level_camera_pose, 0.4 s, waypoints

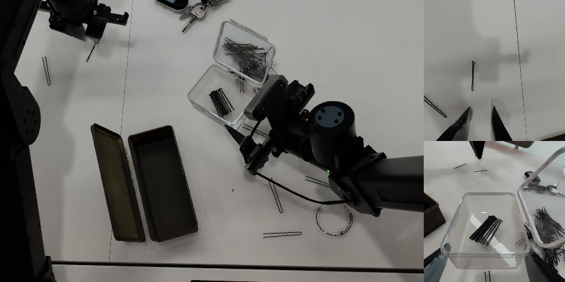R 15 775 313, -74 36 56, 60 0 80, 78. L -259 777 461, 1 100 -2, 97 -2 -24, 21. Camera 844, -5 95 32, 100 5 0
R504694328426536556560500580078 L435694365501600498597498476021

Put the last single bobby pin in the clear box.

R504694328425536556560500580050 L430700368499600498594500467022
